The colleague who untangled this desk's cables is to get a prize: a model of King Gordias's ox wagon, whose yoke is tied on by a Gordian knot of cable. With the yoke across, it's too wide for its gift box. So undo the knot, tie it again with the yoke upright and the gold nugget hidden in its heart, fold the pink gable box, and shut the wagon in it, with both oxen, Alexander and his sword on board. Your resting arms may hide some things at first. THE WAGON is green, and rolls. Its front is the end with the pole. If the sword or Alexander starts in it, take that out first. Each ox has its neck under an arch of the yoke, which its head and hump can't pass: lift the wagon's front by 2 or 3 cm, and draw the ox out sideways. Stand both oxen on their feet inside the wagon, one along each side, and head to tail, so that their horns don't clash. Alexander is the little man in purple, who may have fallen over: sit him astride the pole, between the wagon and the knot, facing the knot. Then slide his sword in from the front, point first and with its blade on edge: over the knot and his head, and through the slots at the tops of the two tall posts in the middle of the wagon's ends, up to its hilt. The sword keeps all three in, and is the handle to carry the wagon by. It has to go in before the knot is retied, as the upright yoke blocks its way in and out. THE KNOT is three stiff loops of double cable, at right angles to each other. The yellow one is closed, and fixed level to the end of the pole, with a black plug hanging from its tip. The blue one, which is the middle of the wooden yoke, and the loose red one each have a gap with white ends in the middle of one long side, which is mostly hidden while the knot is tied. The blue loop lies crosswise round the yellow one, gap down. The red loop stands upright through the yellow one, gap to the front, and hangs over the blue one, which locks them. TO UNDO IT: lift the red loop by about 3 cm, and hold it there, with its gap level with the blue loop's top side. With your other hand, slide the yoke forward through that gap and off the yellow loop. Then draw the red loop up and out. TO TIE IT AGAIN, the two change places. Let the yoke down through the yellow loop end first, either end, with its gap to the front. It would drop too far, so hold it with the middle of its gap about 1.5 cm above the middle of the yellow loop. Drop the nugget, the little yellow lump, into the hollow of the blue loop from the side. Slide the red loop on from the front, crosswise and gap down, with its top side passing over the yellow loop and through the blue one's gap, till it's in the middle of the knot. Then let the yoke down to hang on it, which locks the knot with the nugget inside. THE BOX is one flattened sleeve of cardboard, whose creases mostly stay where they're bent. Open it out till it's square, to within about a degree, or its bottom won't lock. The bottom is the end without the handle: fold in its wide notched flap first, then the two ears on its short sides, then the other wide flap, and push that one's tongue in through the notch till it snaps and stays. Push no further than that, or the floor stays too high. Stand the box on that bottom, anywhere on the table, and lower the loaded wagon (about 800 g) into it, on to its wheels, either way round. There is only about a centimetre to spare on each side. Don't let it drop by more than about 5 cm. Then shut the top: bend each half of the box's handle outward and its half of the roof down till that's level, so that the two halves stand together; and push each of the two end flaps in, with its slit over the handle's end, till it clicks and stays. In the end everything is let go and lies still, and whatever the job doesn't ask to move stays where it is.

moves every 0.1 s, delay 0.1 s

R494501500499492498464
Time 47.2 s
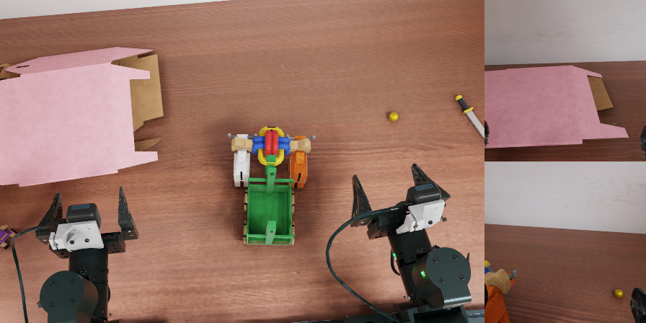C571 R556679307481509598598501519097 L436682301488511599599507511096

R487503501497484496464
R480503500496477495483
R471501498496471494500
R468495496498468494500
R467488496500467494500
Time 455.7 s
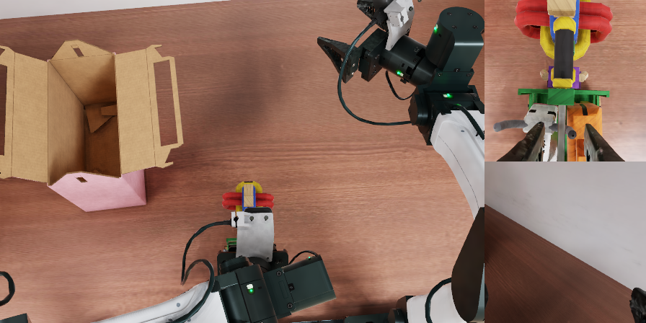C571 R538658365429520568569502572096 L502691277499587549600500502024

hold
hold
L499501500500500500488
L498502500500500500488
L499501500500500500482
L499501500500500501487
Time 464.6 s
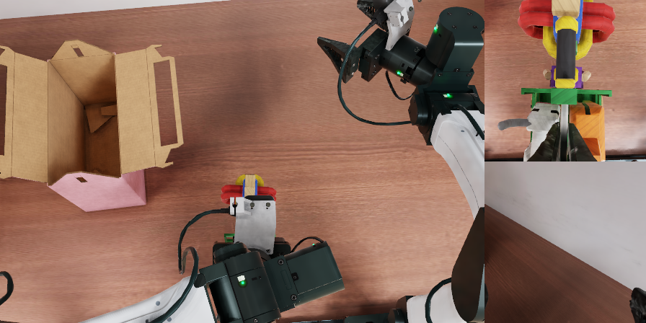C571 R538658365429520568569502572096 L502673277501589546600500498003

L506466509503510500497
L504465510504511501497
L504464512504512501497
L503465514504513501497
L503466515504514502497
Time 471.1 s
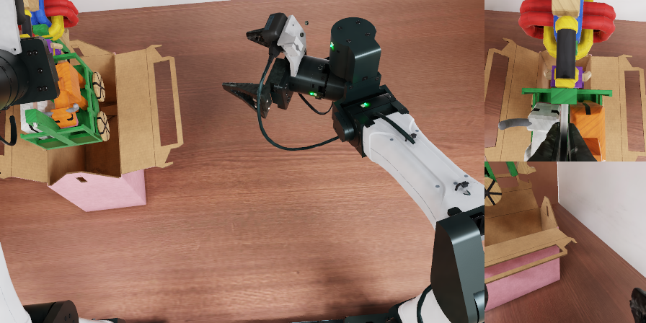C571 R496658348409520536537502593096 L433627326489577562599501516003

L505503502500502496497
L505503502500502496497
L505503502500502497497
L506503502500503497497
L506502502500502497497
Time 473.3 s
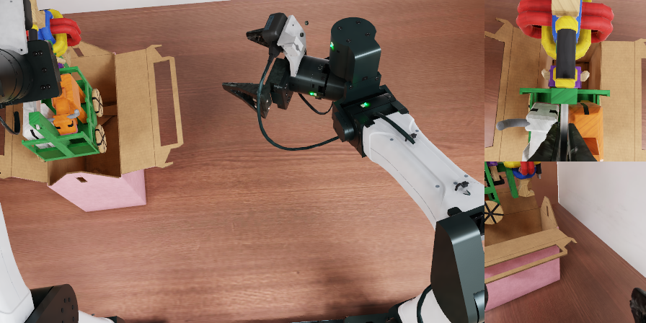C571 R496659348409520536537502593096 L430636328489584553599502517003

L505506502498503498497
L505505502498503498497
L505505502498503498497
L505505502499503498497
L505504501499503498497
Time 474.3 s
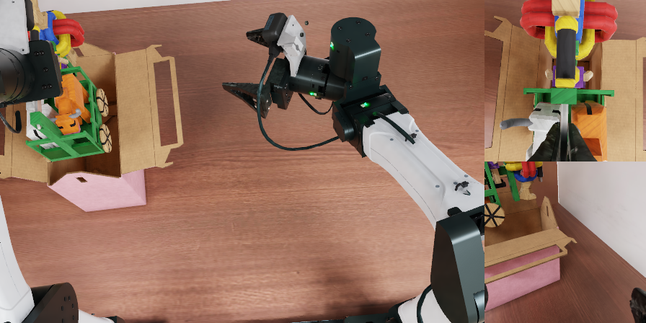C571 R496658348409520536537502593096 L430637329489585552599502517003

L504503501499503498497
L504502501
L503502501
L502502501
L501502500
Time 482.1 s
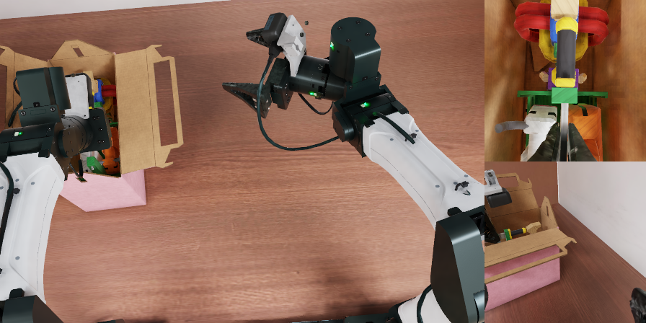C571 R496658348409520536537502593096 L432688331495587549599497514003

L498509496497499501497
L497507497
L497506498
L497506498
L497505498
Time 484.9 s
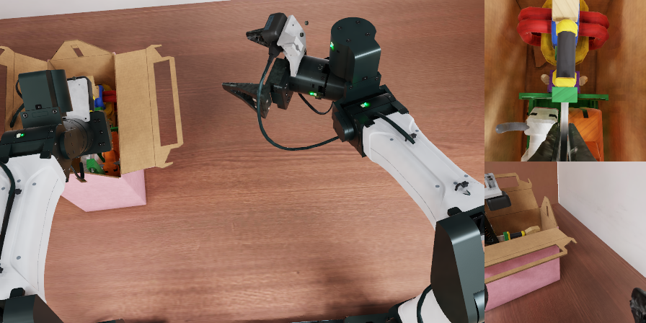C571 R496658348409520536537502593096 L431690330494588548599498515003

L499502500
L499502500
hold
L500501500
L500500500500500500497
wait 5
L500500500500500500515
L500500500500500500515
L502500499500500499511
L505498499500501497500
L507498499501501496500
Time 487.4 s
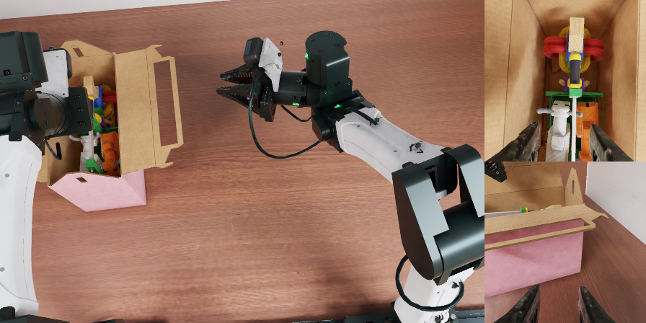C571 R487679346403520515517505598025 L427667330490589545599503517042

R481518492502488502500 L492459503506502488500
R479508493503489502500 L486465502506503483500
R478503493502490502500 L482469501507504481500
R481503494502492501500 L483476503508505479500
R485505495500493500500 L484480504509507477500
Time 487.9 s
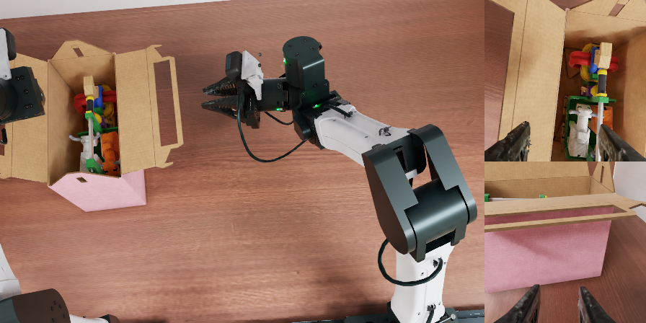C571 R479684344402519503504503600025 L413657330497588547597491522042

R488505497500495500500 L487483504509507478500
R493503498500496500500 L489484505511507478500
R496502498 L493483506512507480500
R498501499 L495482506511507481500
R499502499 L499482506510507483500
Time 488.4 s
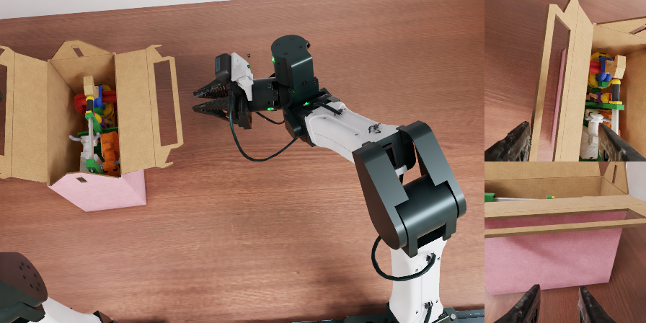C571 R476685343402519499500503600025 L399657330515585550593471522042

R499502499 L505482507510506487500
R499503499 L507483506510505489500
R499503499 L508484505509504489500
R499503499 L507486504508504489500
R499503499 L507487504508503489500
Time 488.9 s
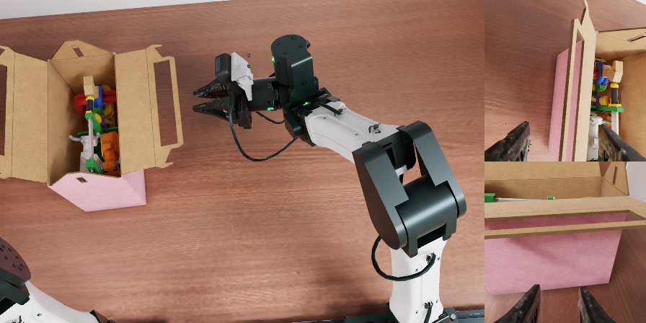C571 R476685343402519499500503600025 L395658331523582553591462519042

R499503500 L509486504508503491500
R499502500 L510484504508503491500
L509485504507503491500
L507486504507502491500
L509486504507502492500
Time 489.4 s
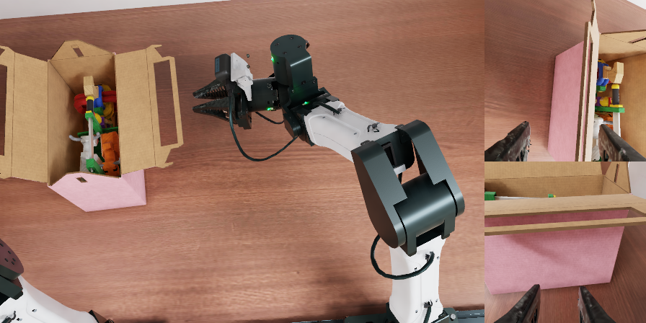C571 R476686343402519498499504600025 L393659331526580554589459518042

L512484504507502492500
L514482505507502493500
L514483505506502493500
L513483504506502493500
L513483504506502493500
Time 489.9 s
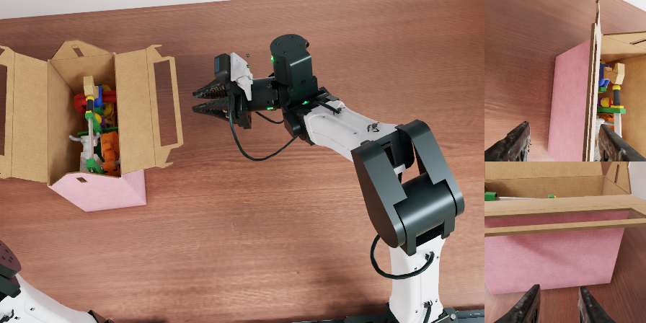C571 R476686343402519498499504600025 L392659331527580554589458518042

L513483504506502493500
L513483504506502494500
L513483504506502494500
L514484503506502494500
L514484503506502493500
L514484503506502493500
L514484503506501493500
L513484503506501493500
L500500500500500500500
hold
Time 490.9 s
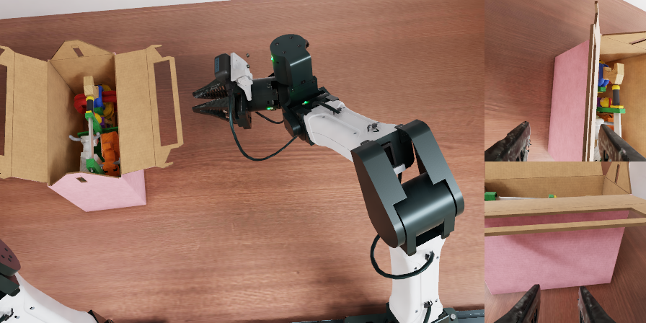C571 R476686343402519498499504600025 L392659331527580554589458517042

hold
L506497501501500496500
L508494502503501496500
L508494502503501495500
L508494502503501495500
L508494502503501495500
L508494502503501495500
L509494502503501495500
L509494502503501495500
L509494502503501495500
L509494502503500495500
L509494502503500495500
L509493502503501495500
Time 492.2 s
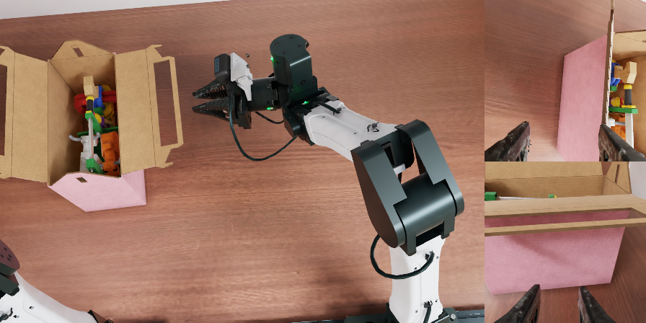C571 R476686343402519498499504600025 L390661330524582552591462518042

L509492502503500495500
L507494502502500497500
L502498501501500499500
L500500500500500500500
hold
L504498501
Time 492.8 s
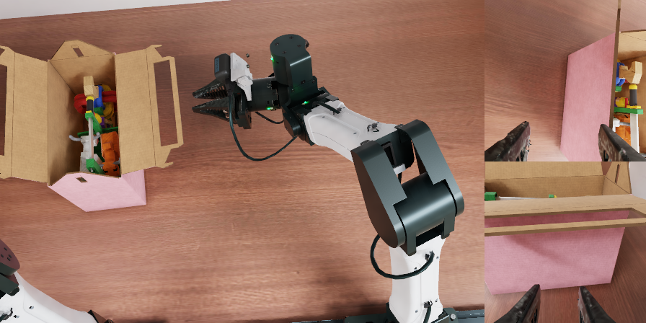C571 R476686343402519498499504600025 L388662330522583551591464519042

L505497501502500497500
L506496502502500497500
L506496501502501496500
L507495501502501496500
L507495501502501496500
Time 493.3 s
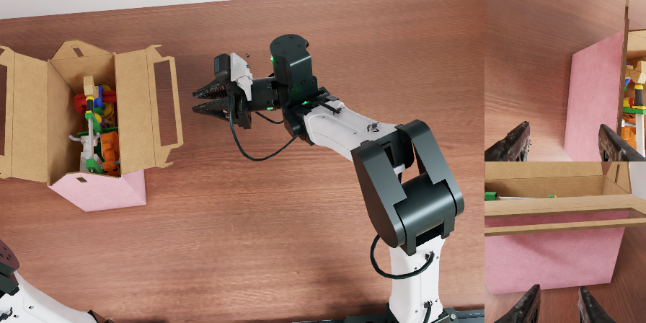C571 R476686343402519498499504600025 L388663330521583551592465519042

L508494501502500496500
L508493501502500496500
L508494501502500496500
L508493501502500496500
L508493501502500496500
L508493502503500496500
L508493501503500496500
L513489502504501493500
L517485503505501492500
L519481504507501491500
L520479505507501490500
L520479504507501490500
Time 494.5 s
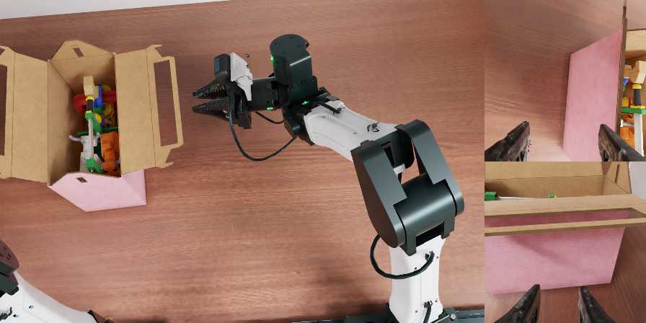C571 R476686343402519498499504600025 L389662330523582552591463518042

L520477504508501491500
L519476505508501491500
L520475505508501491500
L520474504508501491500
L518475504507501493500
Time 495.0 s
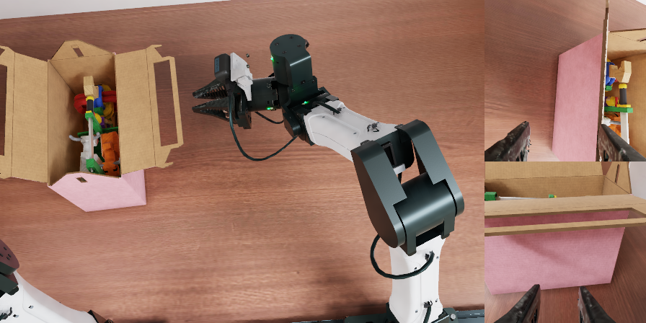C571 R476686343402519498499504600025 L391661331528580553589458517042

L516476504507500494500
L514478503506500495500
L514479503506500495500
L514479503506501495500
L514479503506501495500
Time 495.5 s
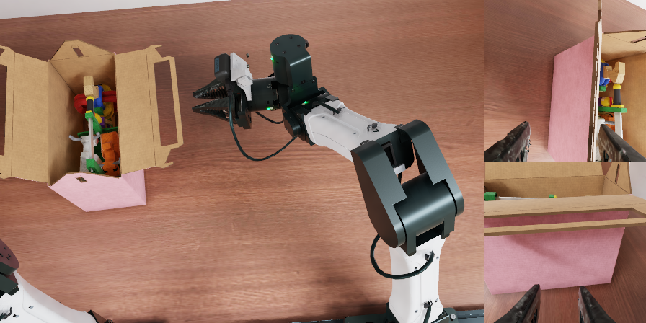C571 R476686343402519498499504600025 L392660331529579554588456516042

L514479503506501495500
L514480503506501495500
L514480503506500495500
L514480503506500495500
L514480502506501495500
L514480502506501495500
L514480503506501495500
L513481503505501495500
L513481502505501496500
L513481503506500496500
L513482503505501495500
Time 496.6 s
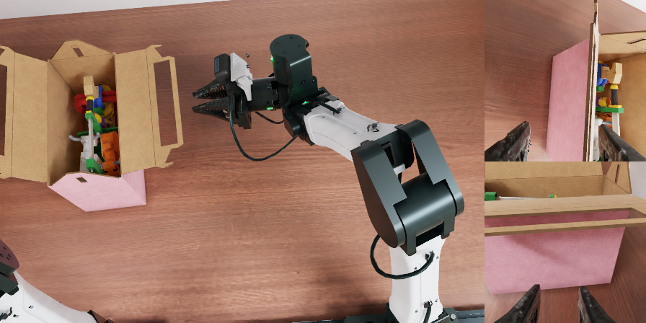C571 R476686343402519498499504600025 L392660331529579554588456516042

L513482502505501495500
L513482502505501495500
L513483503505501495500
L513483503505501495500
L513483503505501495500
L513483503505501495500
L513483503505500495500
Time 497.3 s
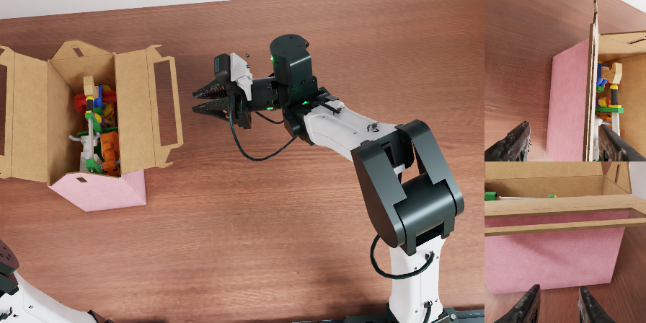C571 R476686343402519498499504600025 L392659331530578555588455516042

L511484503505500496500
L509487501504500497500
L508488501504500499500
L507488501503500499500
L507489500503500499500
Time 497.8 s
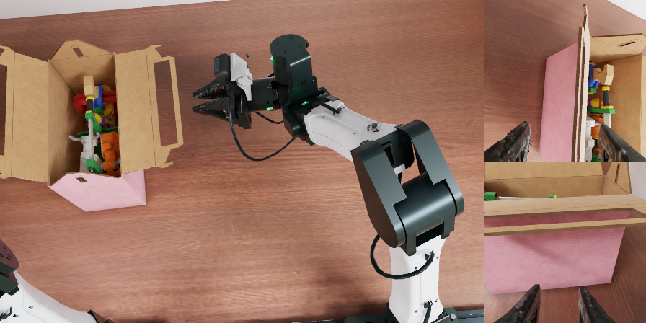C571 R476686343402519498499504600025 L393658332532577556587453516042

L506488500503500499500
L507488500503501499500
L507488500503501499500
L507489500503501499500
L506490501503500499500
L506490500503500499500
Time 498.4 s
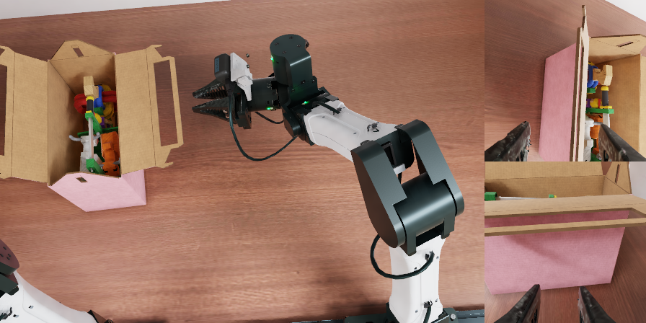C571 R476686343402519498499504600025 L393658332532577556587453516042

L506490500503500499500
L507490501503501499500
L507490501503501499500
L507490501503501499500
L506490500503500499500
R486497498500499499500 L510497501502501500487
R473494495500498498500 L513505502502501500487
R464488494 L516512501501501500493
R463484495501499498500 L519515500499502499500
R471476499501501499500 L515509499
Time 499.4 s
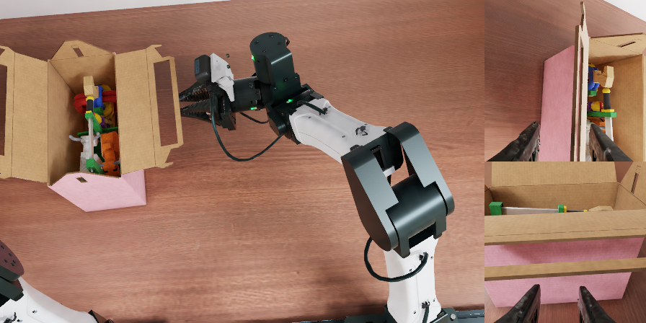C571 R467683340402520493494504600025 L395661333532576557587453514030

R477469502502503500500 L510502498
R484470503502504501500 L506498498
R481478503501504500500 L505496498
R477485503499504499500 L505496498
R474486502499503499500 L505497498
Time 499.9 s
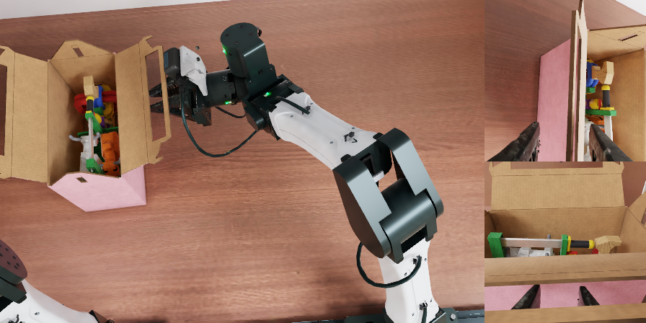C571 R456674339402521492493503600025 L397663333534576556587452513030

R476492503498503499500 L505497498
R481497503498504499500 L505497498
R489499505499504499500 L505496498
R490499504499504499500 L505496498
R490500504499503499500 L504497499
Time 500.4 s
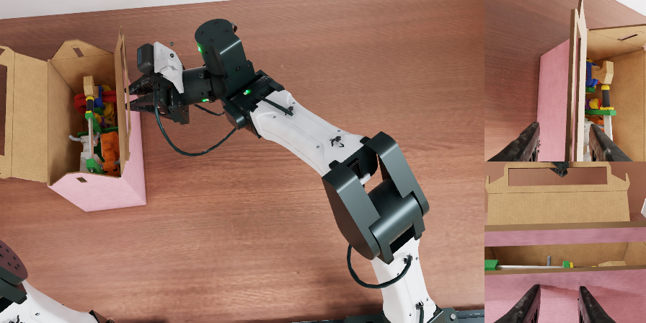C571 R449671338403521492492503600025 L397663333533576556587452513030

R489500504499503500500 L503498499
R489501503499503500500 L503499499
R490501503499503499500 L503499499
R491500503 L503499499
R494498502500502501500 L503499499
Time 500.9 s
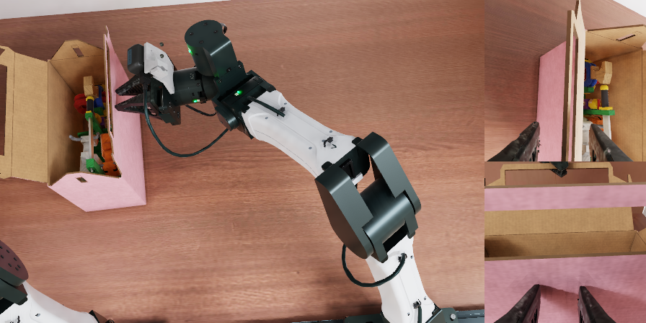C571 R445671337403521492493504600025 L398663333533576556587452513030

R497497501501500501500 L503499499
R498498502 L503499499
R499498502 L502499499
R499499502
hold
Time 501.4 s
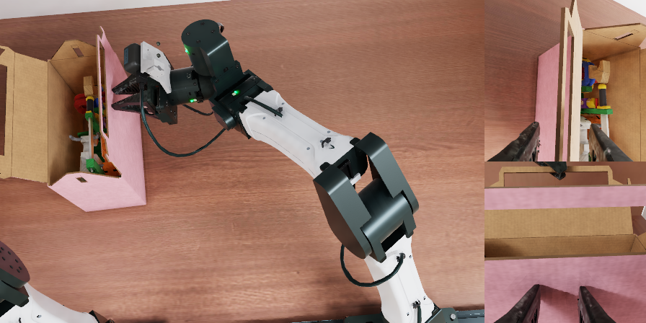C571 R445671338402521492493503600025 L398662332533576556587452513030

hold
hold
hold
hold
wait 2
R515500503500502500500 L500500500500500500470
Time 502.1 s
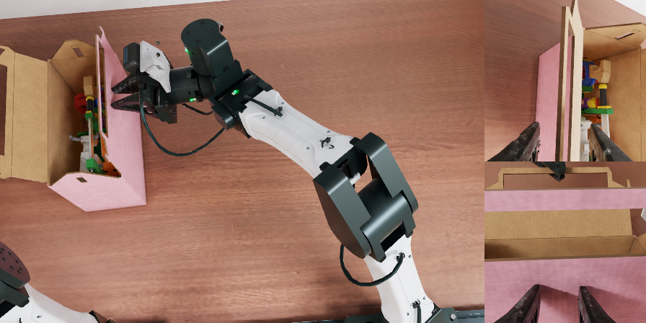C571 R444670338402521492493503600025 L398662332533576556587452513030

R530499505500504500500 L500500500500500500470
R542499506500506500500 L500500500500500500491
R552489508501509501540
R555477509503511503540
R550474505504511503540
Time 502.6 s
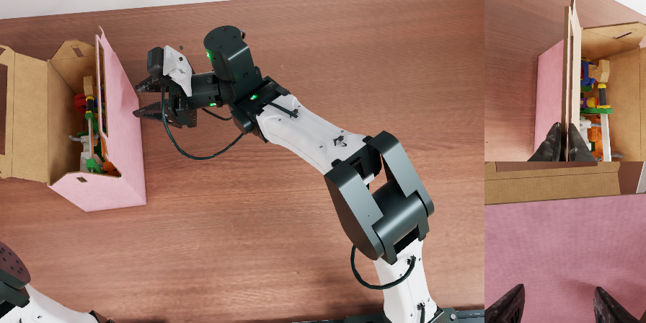C571 R455675340403523498499505600055 L399662332533576556587453512003

R549478505503515502533 L505499501499499506497
R550484506501519501521 L512497502498499512497
R543488508500518500505 L514496502497499513497
R541488509500518500500 L517496502496499516498
R540489509500518501500 L518498503495499518498
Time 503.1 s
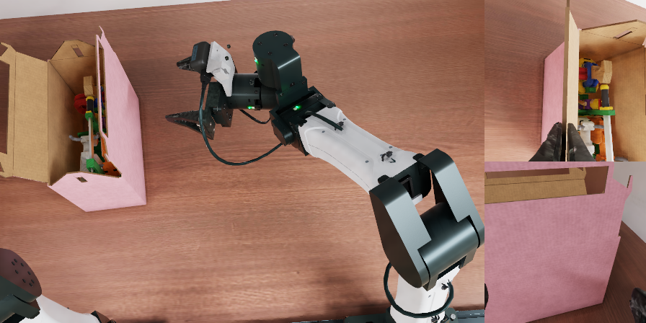C571 R471669341404521516516502599096 L402660333521580556593466513002

R538490508500517501500 L522497503495499520498
R535490507500516501500 L524498504495499520498
R525492505500511501500 L524501504495499517498
R518493503500508501500 L524503504495499515498
R514494501500506501500 L524509504497499505498
